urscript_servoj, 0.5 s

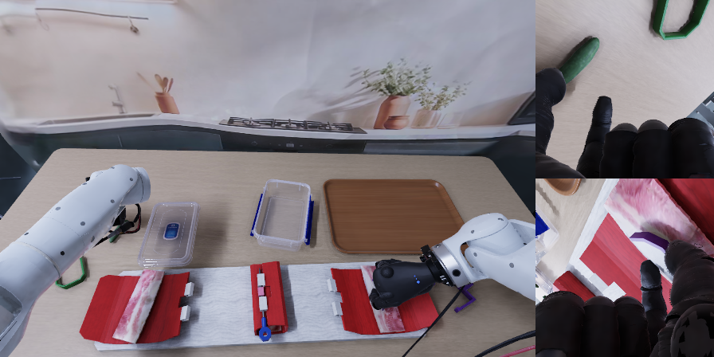R joints -41 -23 7 -81 -120 -22 -66, 347 -269 43, 1 -5 -100, 2 -100 5, 16, tips 9 -147 194, 1 -170 187, -10 -146 111, 0 -145 100, 18 -139 91. L joints 45 -59 -41 -57 69 54 -61, 542 417 57, 15 -10 -98, 29 95 -6, 41, tips 11 123 206, 12 172 198, -2 137 116, 12 137 103, 26 136 94. Camera 84 -9 698, 69 0 -72, -1 -100 0
servoj([-0.7196, -0.3928, 0.1209, -1.4188, -2.0932, -0.3785, -1.1499]) # right
rq_move(213) # right
set_thumb([0.009, -0.147, 0.194]) # right
set_index([0.001, -0.170, 0.187]) # right
set_middle([-0.010, -0.146, 0.111]) # right
set_ring([0.000, -0.145, 0.100]) # right
set_little([0.018, -0.139, 0.091]) # right
servoj([0.7873, -1.0294, -0.7156, -1.0034, 1.2119, 0.9377, -1.0594]) # left
rq_move(146) # left
set_thumb([0.011, 0.123, 0.206]) # left
set_index([0.012, 0.172, 0.198]) # left
set_middle([-0.002, 0.137, 0.116]) # left
set_ring([0.012, 0.137, 0.103]) # left
set_little([0.026, 0.136, 0.094]) # left

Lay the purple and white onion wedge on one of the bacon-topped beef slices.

servoj([-0.7242, -0.4015, 0.1173, -1.4110, -2.0959, -0.3754, -1.1507]) # right
rq_move(229) # right
set_thumb([0.008, -0.147, 0.194]) # right
servoj([0.8057, -1.0702, -0.8023, -0.9753, 1.2873, 0.9074, -1.0758]) # left
rq_move(152) # left
set_thumb([0.010, 0.123, 0.206]) # left
